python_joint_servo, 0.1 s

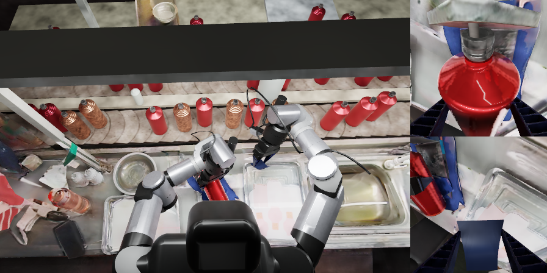R joints -94 -54 92 -54 -128 90 -101, 400 -221 178, -28 27 -92, 41 -83 -37, 60. L joints -75 10 -52 -63 63 106 -2, 340 -9 90, -14 15 -98, 47 -86 -20, 82. Camera 28 -1 1258, 42 1 -91, -2 -100 -2
right.servo_j([-1.642, -0.945, 1.604, -0.946, -2.227, 1.566, -1.765])
right.gripper.move(0.060)
left.servo_j([-1.313, 0.180, -0.903, -1.104, 1.093, 1.856, -0.032])
left.gripper.move(0.082)

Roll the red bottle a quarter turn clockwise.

right.gripper.move(0.019)
left.servo_j([-1.316, 0.185, -0.915, -1.111, 1.097, 1.850, -0.041])
left.gripper.move(0.098)
